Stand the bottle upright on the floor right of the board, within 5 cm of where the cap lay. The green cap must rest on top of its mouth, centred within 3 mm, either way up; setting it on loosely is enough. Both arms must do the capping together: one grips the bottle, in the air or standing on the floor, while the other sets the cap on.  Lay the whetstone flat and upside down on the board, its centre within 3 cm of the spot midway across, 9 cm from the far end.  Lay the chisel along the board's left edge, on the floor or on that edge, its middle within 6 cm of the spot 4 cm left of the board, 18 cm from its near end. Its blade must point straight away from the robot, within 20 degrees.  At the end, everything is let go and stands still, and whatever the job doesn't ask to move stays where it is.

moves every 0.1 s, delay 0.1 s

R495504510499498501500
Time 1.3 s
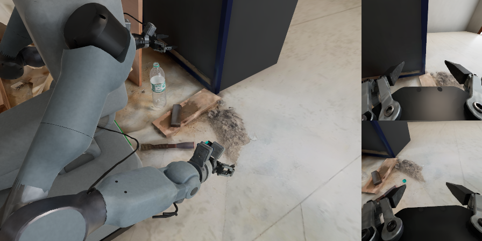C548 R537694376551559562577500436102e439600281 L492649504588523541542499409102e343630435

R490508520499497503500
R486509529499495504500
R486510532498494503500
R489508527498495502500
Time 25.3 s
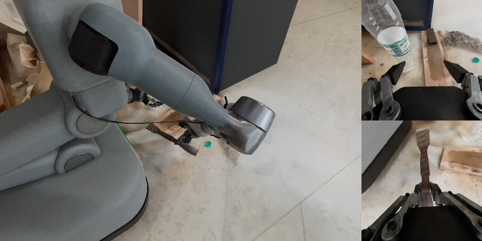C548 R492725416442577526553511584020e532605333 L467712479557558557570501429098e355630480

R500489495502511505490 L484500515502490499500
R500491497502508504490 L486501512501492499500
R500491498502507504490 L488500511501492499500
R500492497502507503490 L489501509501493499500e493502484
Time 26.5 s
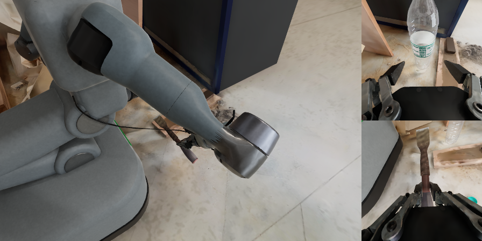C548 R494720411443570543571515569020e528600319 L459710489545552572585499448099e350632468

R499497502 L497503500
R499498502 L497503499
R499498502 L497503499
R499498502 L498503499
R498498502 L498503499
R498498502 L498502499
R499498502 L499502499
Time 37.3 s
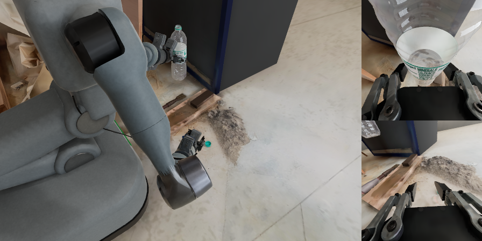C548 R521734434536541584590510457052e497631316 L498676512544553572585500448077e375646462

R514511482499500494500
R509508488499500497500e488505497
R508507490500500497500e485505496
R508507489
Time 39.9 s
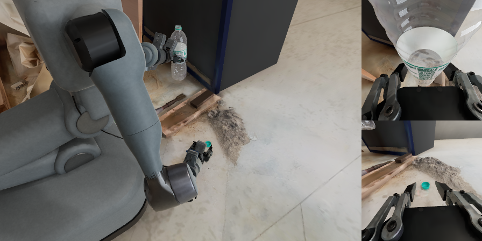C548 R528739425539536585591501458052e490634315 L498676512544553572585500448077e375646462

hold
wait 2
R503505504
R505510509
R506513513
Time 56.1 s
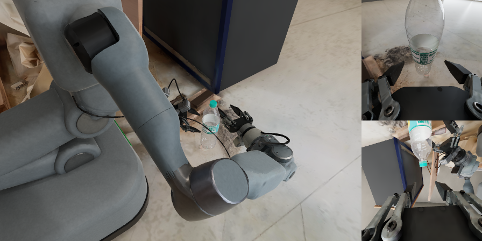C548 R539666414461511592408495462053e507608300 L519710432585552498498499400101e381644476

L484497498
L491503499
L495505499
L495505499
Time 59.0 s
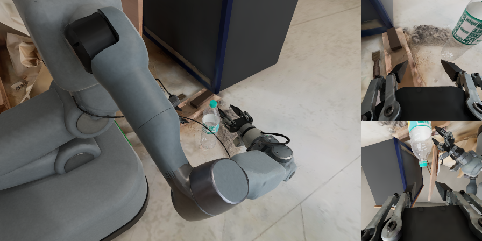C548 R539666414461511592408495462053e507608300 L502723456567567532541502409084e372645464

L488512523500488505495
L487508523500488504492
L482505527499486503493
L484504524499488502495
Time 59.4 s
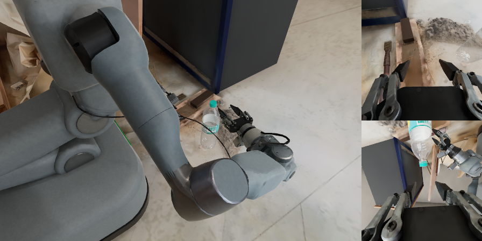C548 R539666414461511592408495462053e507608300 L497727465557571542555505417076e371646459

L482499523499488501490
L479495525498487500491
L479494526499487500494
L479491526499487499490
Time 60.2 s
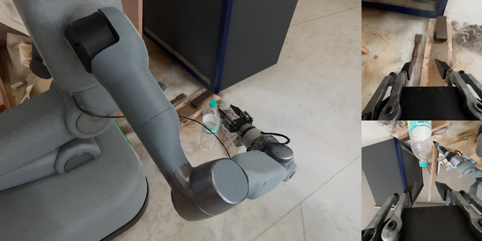C548 R539666414461511592408495462053e507608300 L479723485539573556581503441056e363643453

L479489522499489498491
L474488528499487499494
L485491518500491499500
L484490519500491498491
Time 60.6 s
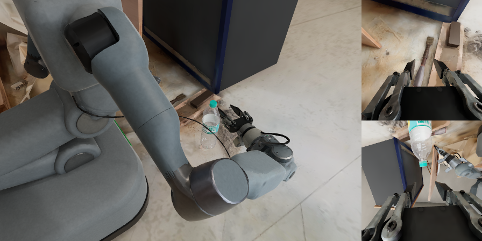C548 R539666414461511592408495462053e507608300 L471720493532573561588501453048e359641452

L479490521499489498491e491495500
L474487527499487498493
L485490519500492499500
L484490517500492499493
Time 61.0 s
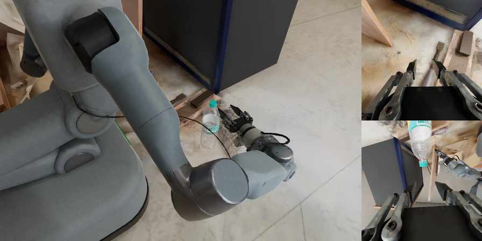C548 R539666414461511592408495462053e507608300 L462716501524573564594499466039e356640452

L478488520500490499494
L473485525500488498495
L483489517500493499500
L483488515501493499500e493497489
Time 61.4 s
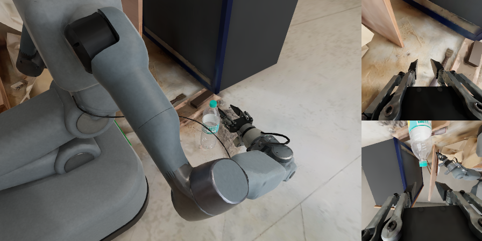C548 R539666414461511592408495462053e507608300 L454712508516573566598498478033e353638450

L477485517501491499500e492496485
L472482520501490500500
L483487513500494500500
L477482515501492499495
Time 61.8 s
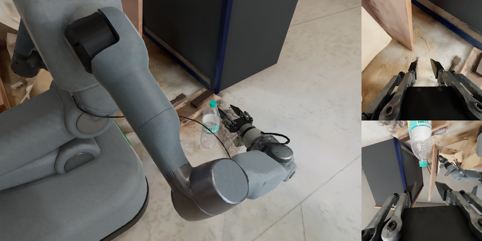C548 R539666414461511592408495462053e507608300 L445707514509572568599498489033e350636446

L463474522503489500495e487491484
L455467527504487500500e486490480
L455468525503487500500
L455467525503487500500
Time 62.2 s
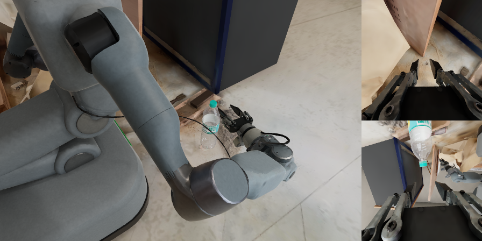C548 R539666414461511592408495462053e507608300 L429697522497570571600499505029e346633441

L456467525504488501500
L460469523504489501500e496495482
L465473520503490500500e500498479
L471478516502491499500
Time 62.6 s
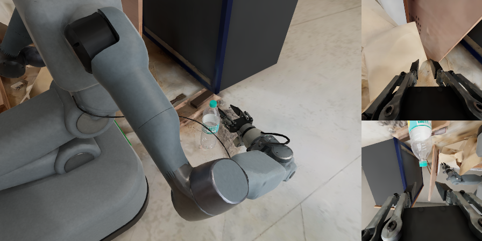C548 R539666414461511592408495462053e507608300 L413685531485567573598500520029e343630437

L476481514502493500500
L487489508501496500500
L496496503e502501495
Le502501495
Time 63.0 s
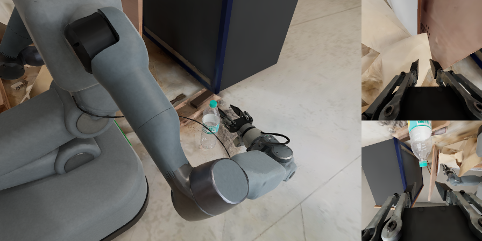C548 R539666414461511592408495462053e507608300 L406681534480566573596500526029e343630435

hold
L500498502
L500498501
hold
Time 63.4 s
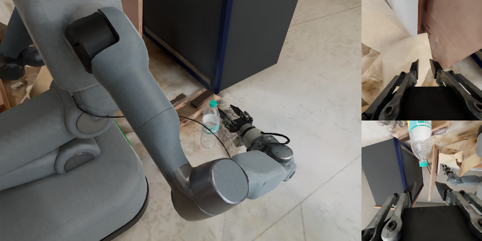C548 R539666414461511592408495462053e507608300 L406681534480566573596500527029e343630434

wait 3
L502497498498500498500
L503493495495500496500
L504488494492500494500
L505485493491500493500
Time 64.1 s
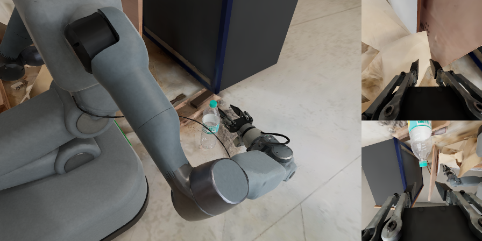C548 R539666414461511592408495462053e507608300 L408680532484572567596497526029e343630433

L505483494492500492500
L505483494492500492500
L503485496492499494500
L503486498493499494500
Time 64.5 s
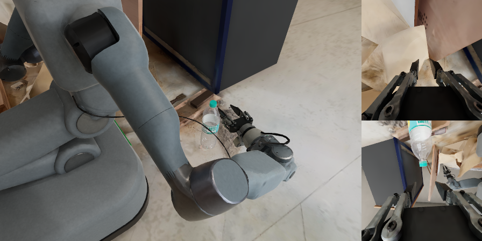C548 R539666414461511592408495462053e507608300 L410674528492582557596491527029e343630434

L502488499495499495500e494497515
L499490500496499497500e481486524
L499492501496500498500
L497492501496499498500e460454558
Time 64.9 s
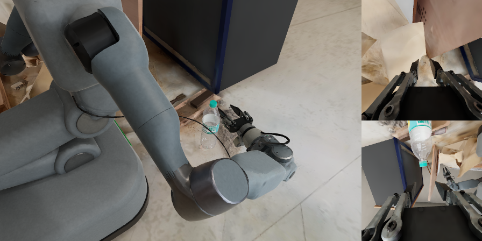C548 R539666414461511592408495462053e507608300 L411671527498587550594485530029e338625443

L494492504497499499500e478468536
L494494504496498498500
L493494508496497498500
L490494510496496499500e490479520
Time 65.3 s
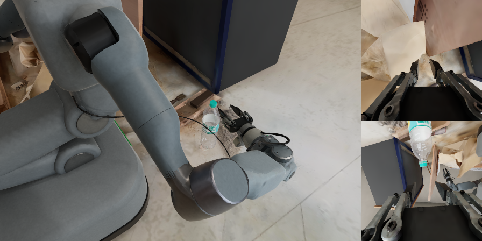C548 R539666414461511592408495462053e507608300 L410669528500590544593484532029e329613457

L484494517496494500500e488474525
L480495522496493500500
L476496526497490500500
L474496527496489500500e493476519
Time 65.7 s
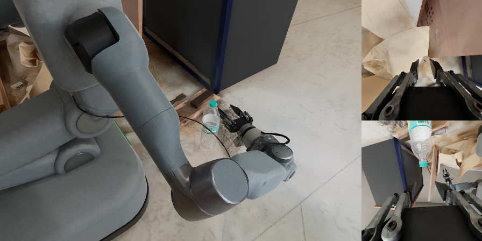C548 R539666414461511592408495462053e507608300 L403667535497592538589485542029e326606464

L472497524495489501500e491473520
L469498522495489501500
L469500514493489500500
L468500511492488499500e492474508
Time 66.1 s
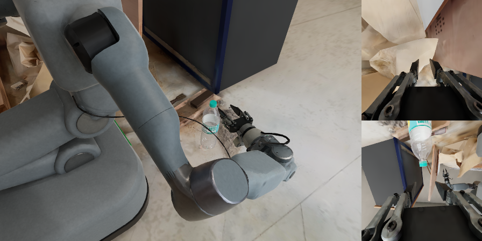C548 R539666414461511592408495462053e507608300 L393666542493595529582489556029e324598469

L466500508491488499500e491471508
L465501506490487500500
L466502503491487499500
L468503502492487498500e494483497
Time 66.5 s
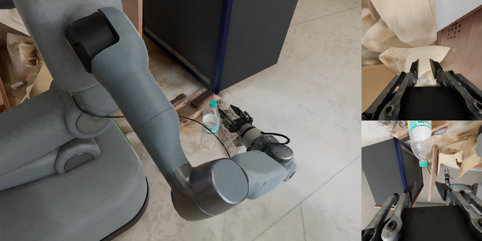C548 R539666414461511592408495462053e507608300 L381666543492599514571496570029e321591470

L469506497494487498494e492483492
L470507497496487498494
L474509493498488497491
L478509493500489497494e493492480
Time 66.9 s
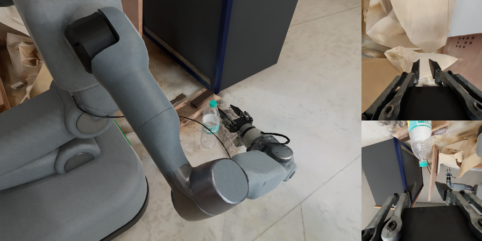C548 R539666414461511592408495462053e507608300 L371669541494600507559498581023e319587467

L485506493500492498500e493488486
L486505494500494499500
L489505495500494498500
L490505495500494499500
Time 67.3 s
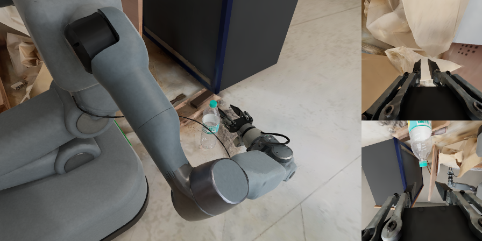C548 R539666414461511592408495462053e507608300 L364672538496600507549496587019e317585460

L492504497500496499500
L495502498
L495502498500497499494
L495503498501496499494
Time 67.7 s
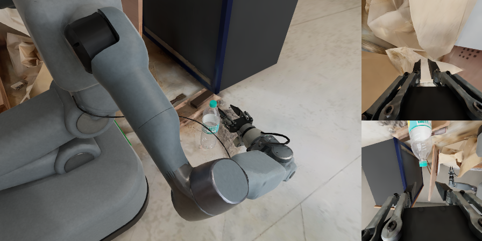C548 R539666414461511592408495462053e507608300 L362673537497600507545495589017e316586456

L494504497501496499500e498497492
L496503497e499497495
L498502497
hold
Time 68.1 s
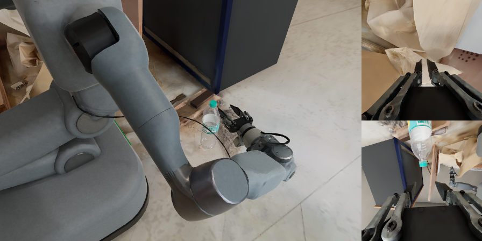C548 R539666414461511592408495462053e507608300 L360674537498600508542494591013e316586453

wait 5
L494504494499499498500
L489507489499499496500
L481512482499498495500
L478514480499499494500
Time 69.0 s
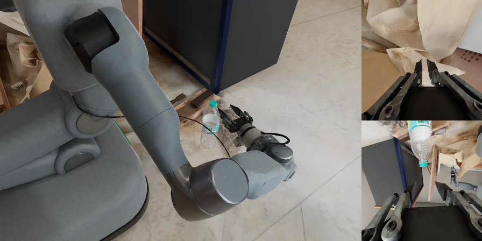C548 R539666414461511592408495462053e507608300 L357677533503600507542492591013e316586447

L476516477498498494500
L475517476498498494500e505511465
L480513481499499495500e506513472
L483515485499498496500
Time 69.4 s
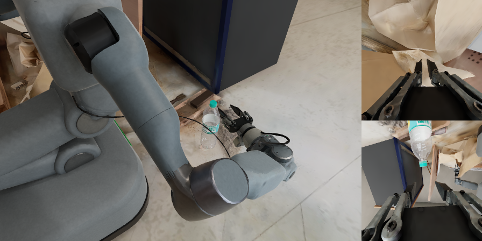C548 R539666414461511592408495462053e507608300 L348683523511599505540491591013e317588435

L485516488500499496500
L484516486499499497500
L487514489
L490512493499499499500e506512491
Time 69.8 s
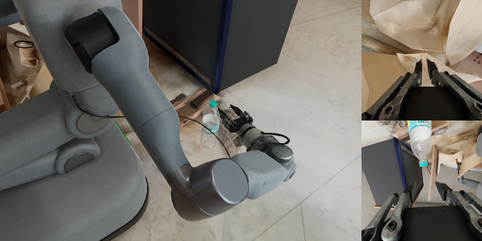C548 R539666414461511592408495462053e507608300 L343688519515599505539490591013e318591429

L493511493e506514491
L494509496500499498500
L496505498
L496506498
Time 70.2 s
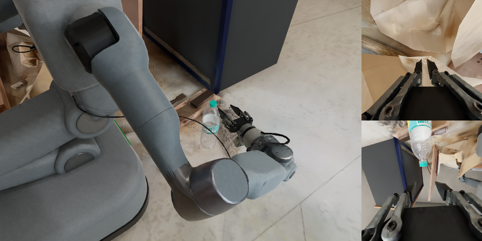C548 R539666414461511592408495462053e507608300 L341692517517599504539489591013e320594427

L498506498
L497507498
L497508498
L498506498
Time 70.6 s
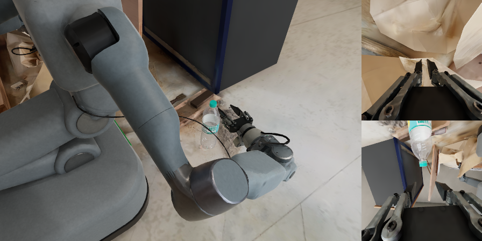C548 R539666414461511592408495462053e507608300 L340694516517598504539489591013e320595426

L499503499
Le502505498
Le502505498
hold
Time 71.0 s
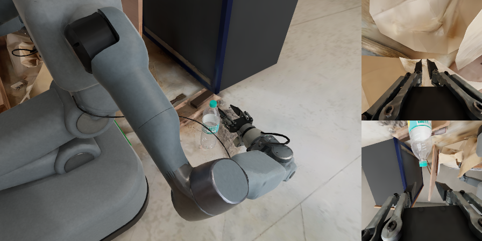C548 R539666414461511592408495462053e507608300 L340695516517598504539489591013e321596426

L498500500
L498500500
hold
hold
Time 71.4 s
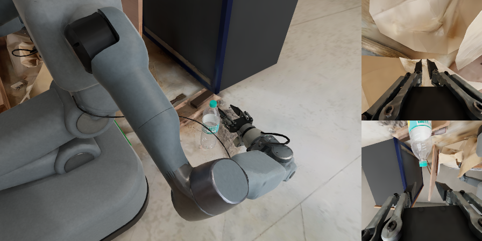C548 R539666414461511592408495462053e507608300 L340695516517598504539489592013e321597426

hold
L499502500
L499505500
L500508500
L501509499
L501508499
L501505500
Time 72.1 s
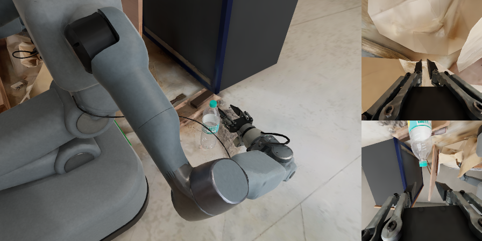C548 R539666414461511592408495462053e507608300 L339698516517599504539489592013e321598426

L501506500
L501507500
L502508500
L502508500
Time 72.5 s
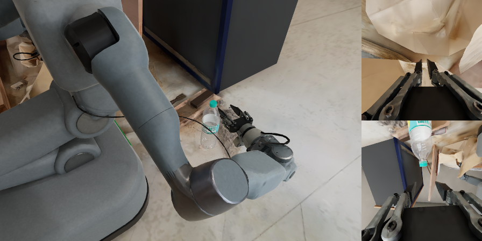C548 R539666414461511592408495462053e507608300 L339701516517599504538489592013e322599426

L501508500
L501508500
L501508500
L502508500
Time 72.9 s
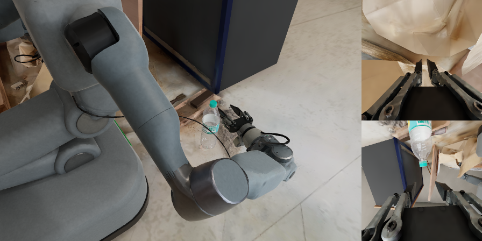C548 R539666414461511592408495462053e507608300 L339704516517599504538489592013e322600427

L501508500
L501508500
L501508500e504508500
L501508500e504508500
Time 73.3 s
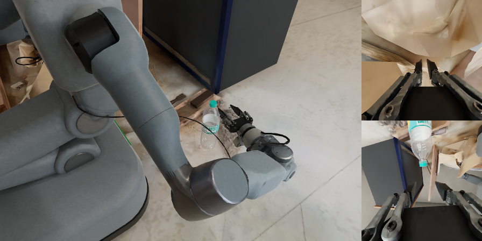C548 R539666414461511592408495462053e507608300 L339706516516599504539489592013e323602427

L502508500
L500508499
L501509499
L501506499
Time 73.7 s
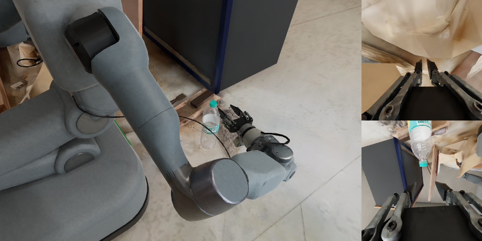C548 R539666414461511592408495462053e507608300 L339709516517599505539489592013e324604428

L502505500
L501506500
L501505500
L501502500
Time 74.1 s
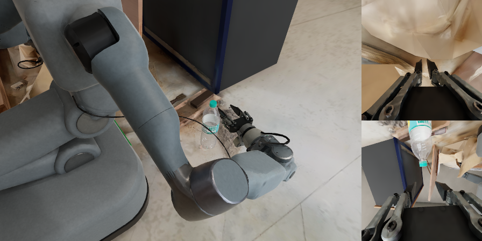C548 R539666414461511592408495462053e507608300 L340711516517598504538489592013e325605428

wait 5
L502500499
L504500498
L508500497
L509500496
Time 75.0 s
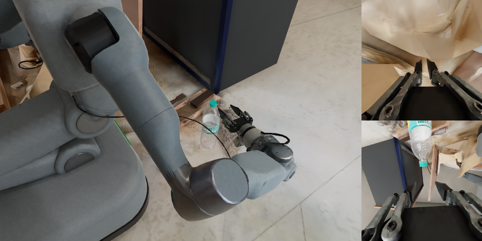C548 R539666414461511592408495462053e507608300 L341711516517599504539489592013e325605428

L512500496
L512500496
L513500497
L513500497
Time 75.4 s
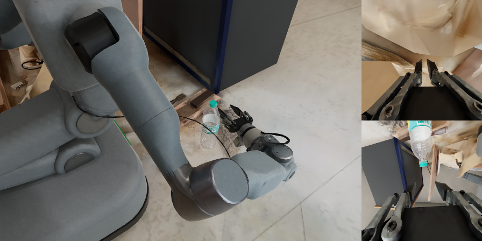C548 R539666414461511592408495462053e507608300 L345711515517599504539489592013e325606427

L513500497
L512500497
L509500498
L508500498
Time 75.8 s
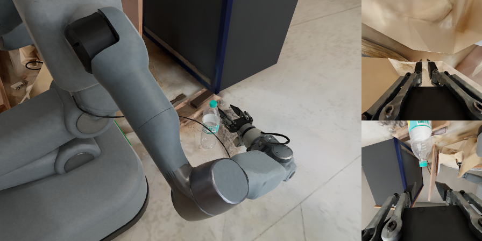C548 R539666414461511592408495462053e507608300 L350711514517598505539489592013e326607426

L507501498
L507501498
L506500498
L506500498
